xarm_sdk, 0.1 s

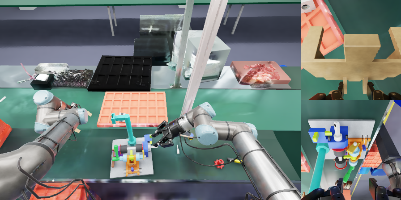R 350 10 230, -16 75 -64, -98 -18 4, 50. L 527 524 156, 34 -2 -94, -84 44 -31, 44. Camera -59 10 974, 68 4 -73, 5 -100 0
right.set_servo_cartesian([350.0, 10.3, 230.2, 176.4, 49.7, -82.3])
right.set_gripper_position(488)
left.set_servo_cartesian([527.3, 524.5, 155.7, -161.6, 7.6, -114.7])
left.set_gripper_position(430)

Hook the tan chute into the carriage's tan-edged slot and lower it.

right.set_servo_cartesian([347.5, 16.1, 235.0, 177.3, 50.2, -81.6])
right.set_gripper_position(485)
left.set_servo_cartesian([510.5, 507.1, 162.8, -160.8, 5.2, -113.8])
left.set_gripper_position(35)
